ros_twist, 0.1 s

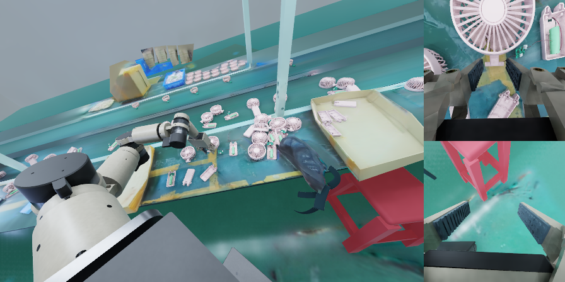R 504 -443 -144, 52 -3 -85, -4 -100 1, 76. L 529 487 47, 23 10 -97, 40 -92 0, 38. Base. Head 41 52. Camera 247 33 642, 41 58 -70, 61 -75 -26

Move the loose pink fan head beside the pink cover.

right_twist: {linear: {x: 0.000, y: 0.000, z: 0.000}, angular: {x: 0.00, y: 0.00, z: 0.00}}
right_gripper: {position: 0.076}
left_twist: {linear: {x: 0.002, y: 0.000, z: -0.039}, angular: {x: 0.00, y: 0.00, z: 0.00}}
left_gripper: {position: 0.020}
cmd_vel: {linear: {x: 0.000, y: 0.000}, angular: {z: 0.00}}
head: {pan: 0.00, tilt: 0.00}
